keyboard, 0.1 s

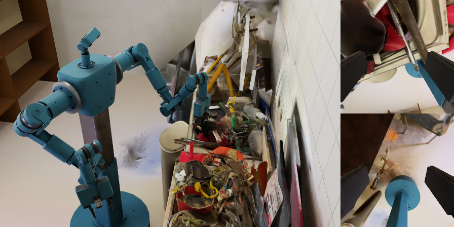R -303 1228 1025, 22 97 -14, -93 17 -32, 72. L 189 1217 1704, 1 100 -2, -52 -1 -86, 72. Base. Head 21 48. Camera 1366, 0 56 83, 100 0 0

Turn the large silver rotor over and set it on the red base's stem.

B 5 -1 -0.2
